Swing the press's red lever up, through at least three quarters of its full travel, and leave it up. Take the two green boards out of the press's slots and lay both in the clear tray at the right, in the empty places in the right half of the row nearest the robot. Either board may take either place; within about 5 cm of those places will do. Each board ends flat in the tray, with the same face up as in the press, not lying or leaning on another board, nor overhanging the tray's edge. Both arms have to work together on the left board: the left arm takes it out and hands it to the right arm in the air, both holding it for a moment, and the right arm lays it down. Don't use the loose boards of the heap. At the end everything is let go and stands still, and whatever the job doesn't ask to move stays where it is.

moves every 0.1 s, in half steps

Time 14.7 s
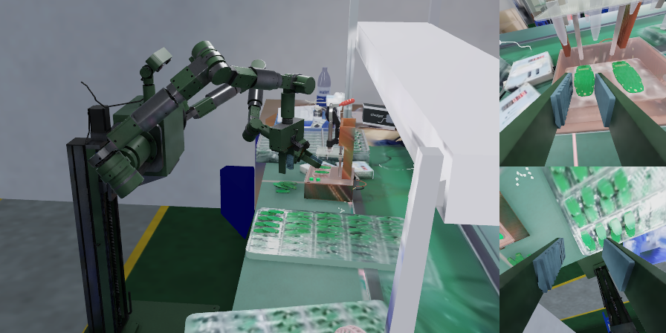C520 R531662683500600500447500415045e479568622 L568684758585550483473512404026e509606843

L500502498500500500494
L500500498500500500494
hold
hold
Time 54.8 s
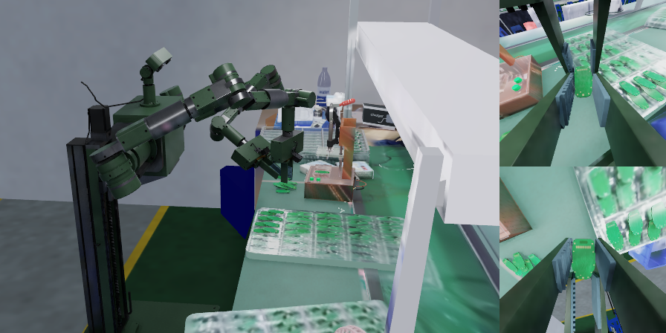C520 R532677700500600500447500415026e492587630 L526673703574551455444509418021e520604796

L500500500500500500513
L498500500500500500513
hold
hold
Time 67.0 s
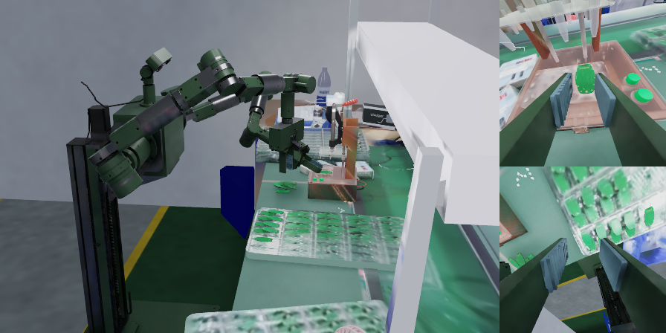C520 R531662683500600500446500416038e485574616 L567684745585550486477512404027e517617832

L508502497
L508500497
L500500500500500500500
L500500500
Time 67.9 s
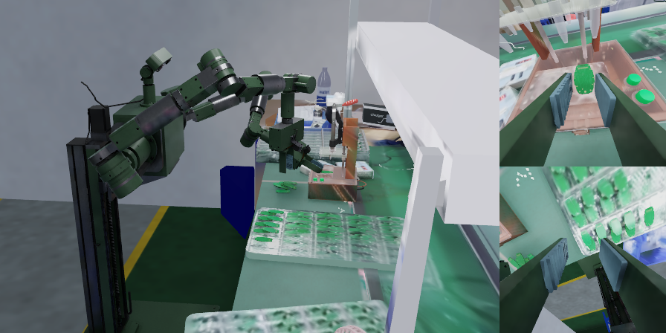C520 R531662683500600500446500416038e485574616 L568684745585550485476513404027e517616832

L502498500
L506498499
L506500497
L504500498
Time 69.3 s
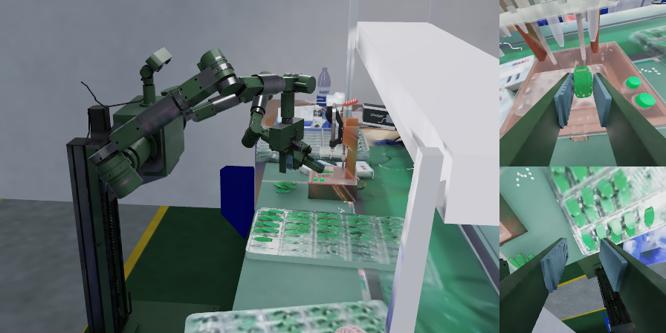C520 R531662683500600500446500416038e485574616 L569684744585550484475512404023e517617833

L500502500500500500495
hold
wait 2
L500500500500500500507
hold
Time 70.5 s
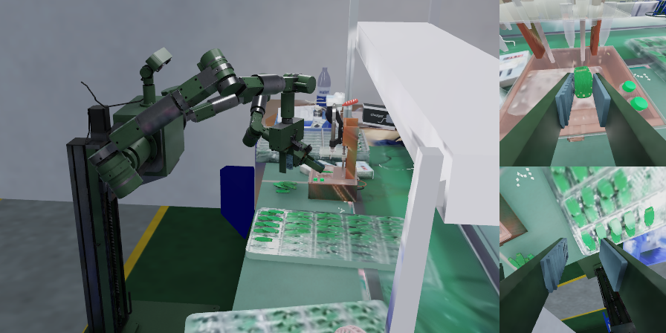C520 R531662683500600500446500416038e485574616 L569683744584550478475499403022e515620838

L500498500488500501500
L498498498
L498494498
L500492498
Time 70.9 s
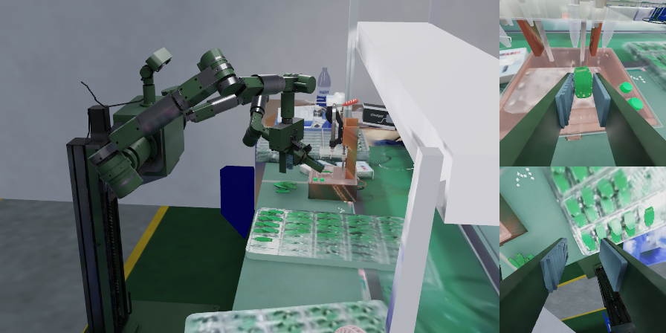C520 R531662683500600500446500416038e485574616 L568683744584549476475495403022e514621840

L500486498504500500500
L498482500508500499500
L488478501510500497500
L478480502512500497500
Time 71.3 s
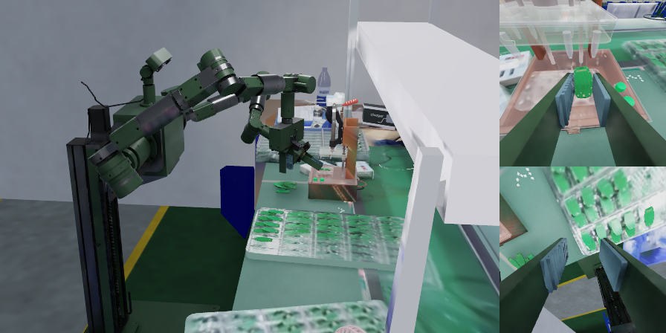C520 R531662683500600500446500416038e485574616 L566680744584550479475500403022e514618838

L486488501508500499500
L498496500
hold
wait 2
R501504514 L474496505500504498500
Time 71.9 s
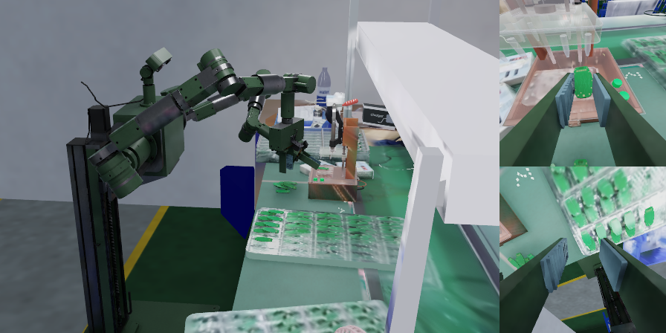C520 R531662684500600500446500416038e485575616 L564679744584551479474502403022e514616837

R503506526 L449496509502508498500
R503508532 L425494497502514500500
R503508534 L412492483502516500500
R501508534 L420488440504518498500
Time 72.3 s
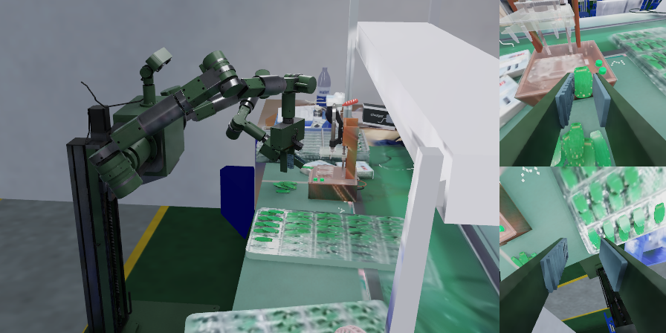C520 R532663690500600500446500416038e487577622 L548678741582551472465504406022e514615836

R501508534 L434486400504520498500
R503508534 L436486386504520498500
R503508534 L436486386504520498500
R501508534 L440486387504520500500
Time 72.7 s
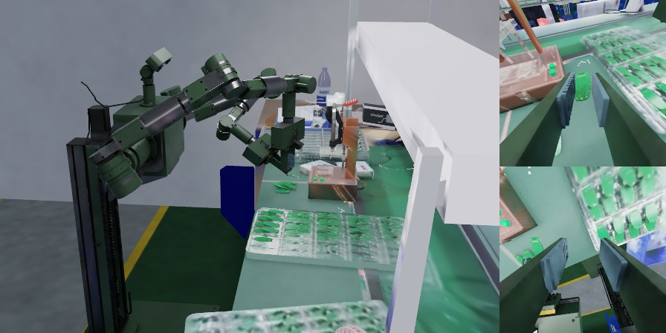C520 R532665697500600500446500416038e488580628 L535675718577551461452507413020e520610813

R501508532 L443486391504518500500
R502504518 L456488420502514498500
R500502504e510512495 L468494445502510498500
L500500500500500500500
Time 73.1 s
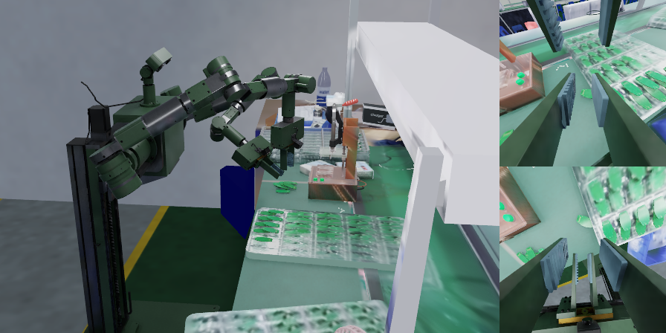C520 R532665700500600500446500416038e489582631 L527673704574550456445509417020e521606797

L500500500500500500500
L497500494
L495500492
hold
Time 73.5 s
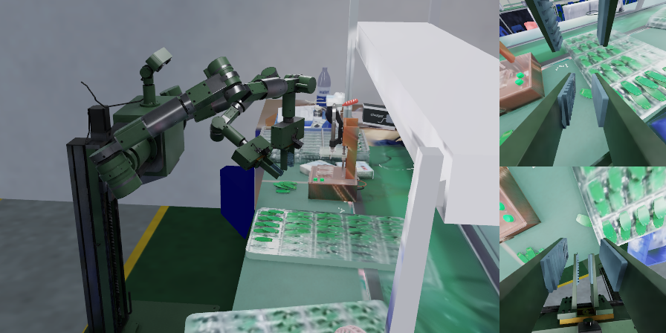C520 R532665700500600500446500416038e489583631 L527674704574551456444509417020e520606797

hold
R510514499500482500500 L483498516500500500515
R520528498500466500500 L465498532500500502515
R526538495500460500500 L474492563499502506500
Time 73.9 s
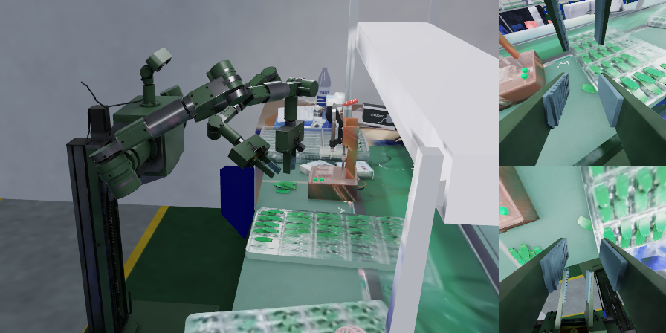C520 R535669700500600500461500408038e491586631 L523673709573552455444508417034e520607802

R528540495500456500500 L489484590497504510500
R524542496500456500500 L498480601497502512500
R522542498500456500500 L498480601497502510500
R518544498500456502500 L498484581499502508500
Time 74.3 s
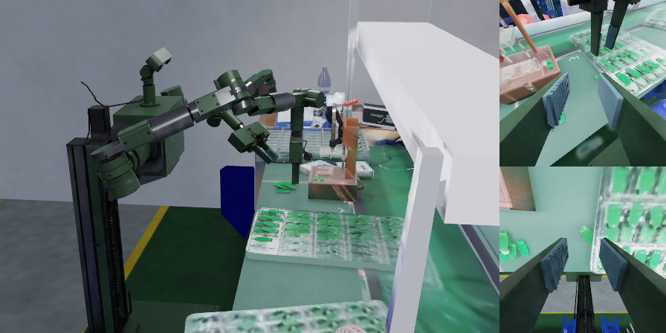C520 R540678698500600500495500400038e495593631 L521668728568556452441503419034e517616830

R514546499500456502500e521544492 L499502566497498512500e479664595
R508548499500456500495e519540490 L499500532499500506500
R504550500502456500495 L499506510
R502550498500456500495
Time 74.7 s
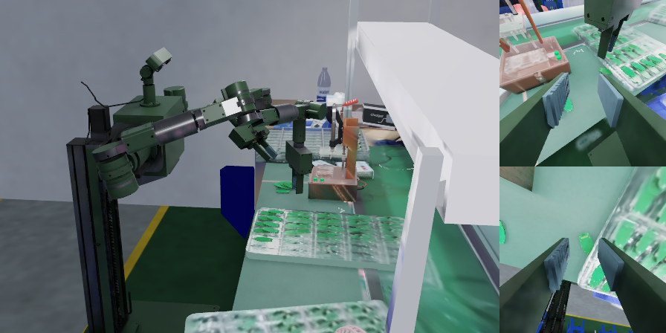C520 R542688699500600500529500404033e498601630 L521669734566558452441501419034e515634841

R500550500500456500500 Le502522496
R498546500500458500500 Le502528496
R500542500500464500500
R500524500500482500500
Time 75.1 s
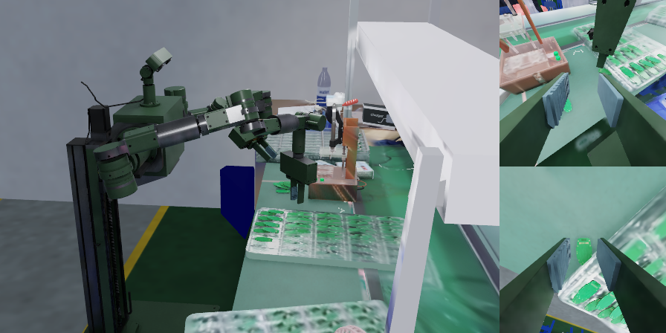C520 R542697699500600500554500416031e500606629 L521668734566558452441500419034e515637840

R500508500
hold
hold
hold
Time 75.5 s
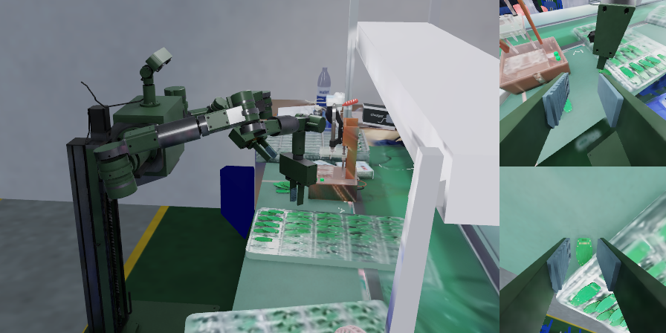C520 R541697699500600500555500416031e501607629 L521668734566558452441500419034e515637840

hold
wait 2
R500516500
R500532500500498500500
R500534498
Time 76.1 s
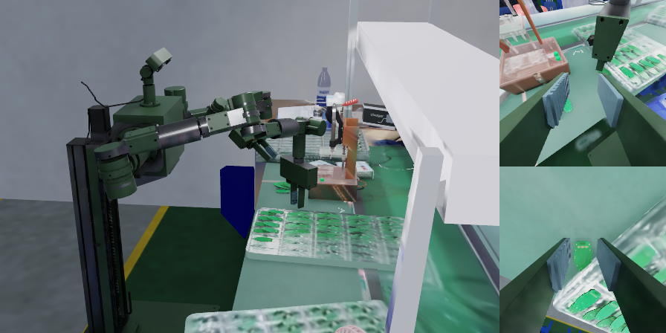C520 R542701699500600501555500416031e501608629 L521668734566558452441500419034e515637840

R500528498
R500522500
R500518500
R500510500500500502493
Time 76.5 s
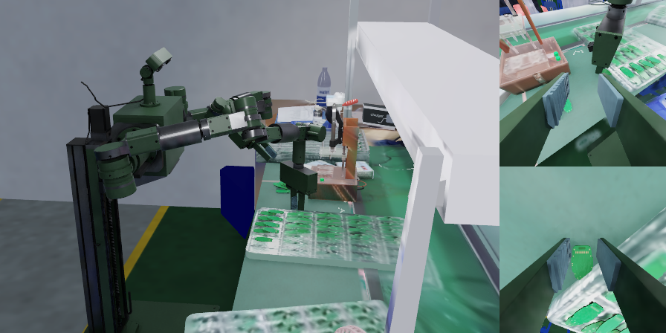C520 R542705699500600501555500417031e502611629 L521668734566558452441500419034e515637840

R500504500500500500493e504512498
hold
hold
hold
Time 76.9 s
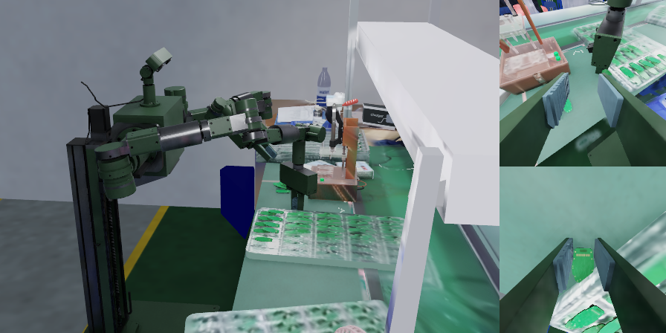C520 R542706699501600500556500417025e502612629 L521668734566558452441500419034e515637840

hold
R500500500500500500494
R500500500500500500494
hold
hold
hold
R500500500500500500506
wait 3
R503498510
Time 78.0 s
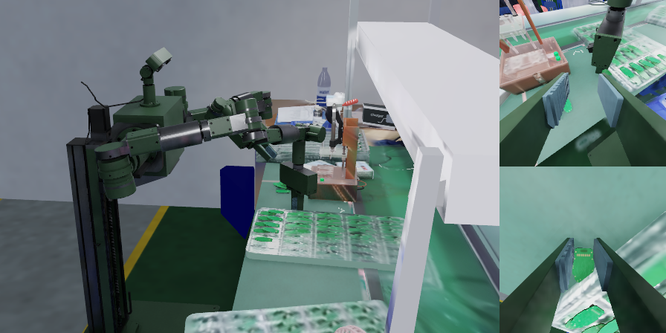C520 R542706699500600500555500417023e502612629 L521668734566558452441500419034e515637840

R506496520
R502488520
R502480516
R501458510
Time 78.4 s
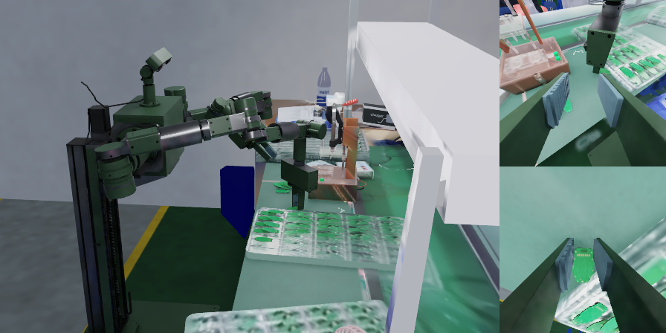C520 R543702702500600500555500416023e501612632 L521668734566558452441500419034e515637840

R498436504
R498438502
R498452500e496484496
R500474500e500498496
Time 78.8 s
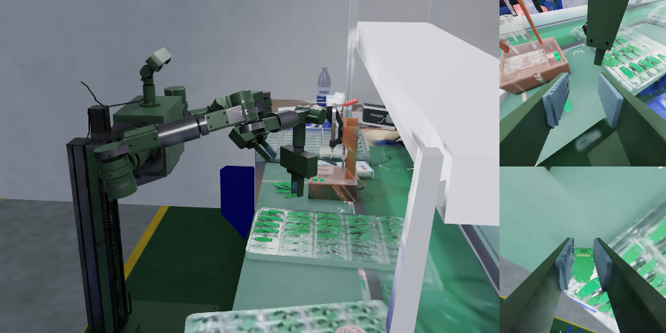C520 R542691703500600500555500417023e500607632 L521668734566558452441500419034e515637840

R502494500
hold
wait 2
R491498475500506500500
R485496449500512500500
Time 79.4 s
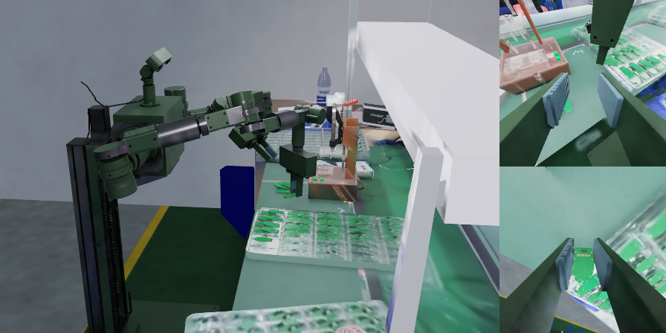C520 R541691701500600501554501416023e500606630 L521668734566558452441500419034e515637840

R480494418500520500500
R472492400500526500500
R473490390500526500500
R471492392500526500500
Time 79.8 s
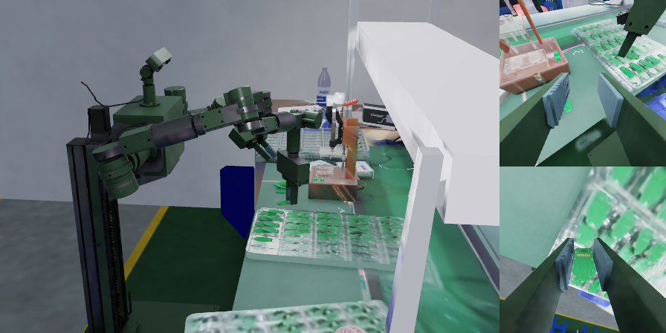C520 R535689679500600500537500407023e499599607 L521668734566558452441500419034e515637840

R471492392500528500500
R471492392502526500500
R471492390502526500500
R471492390500528500500e455464408
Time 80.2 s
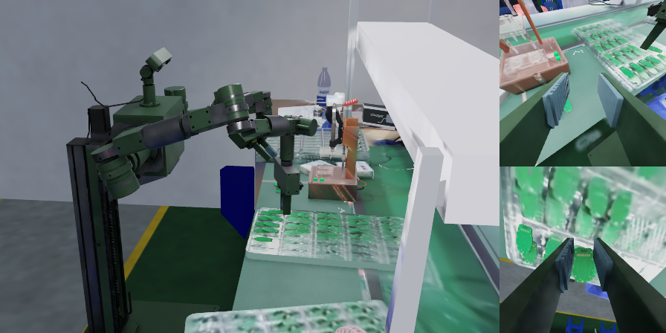C520 R528688656500600500517500402023e492593585 L521668734566558452441500419034e515637840

R469492393500528500500e449466415
R469492395500526500500
R476504400500524500500
R481516407500524498500
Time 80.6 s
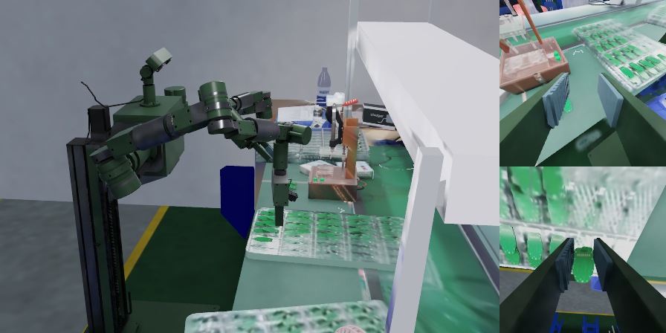C520 R523688637500600500501500400023e483588570 L521668734566558452441500419034e515637840

R487518427500520500500
R490516445500514500500
R495508472500506500500
R499500494
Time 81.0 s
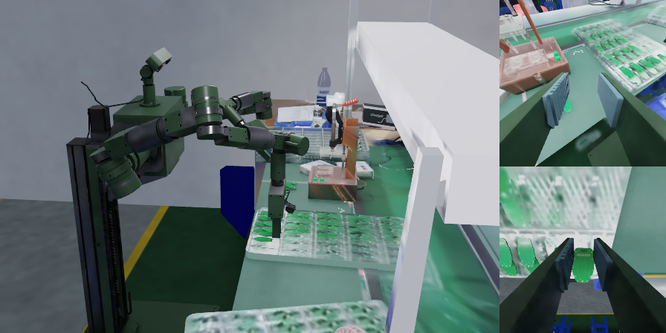C520 R521691625500600500490500401023e478589561 L521668734566558452441500419034e515637840

hold
hold
R500516500
R502530500
R502532500
